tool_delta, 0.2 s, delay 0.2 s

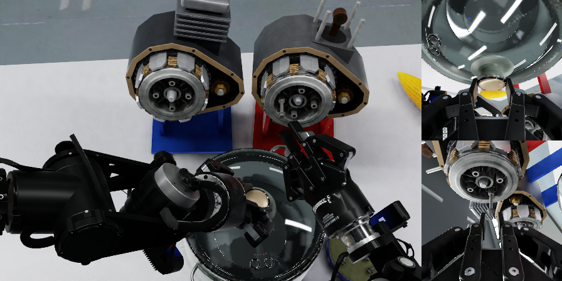R 124 655 354, -45 -3 89, -50 84 -22, 20. L 68 703 263, 47 82 32, -57 0 82, 45. Camera 902, 0 89 46, 100 0 0

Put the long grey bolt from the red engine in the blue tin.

R501500500500500500501 L494500499500498500455
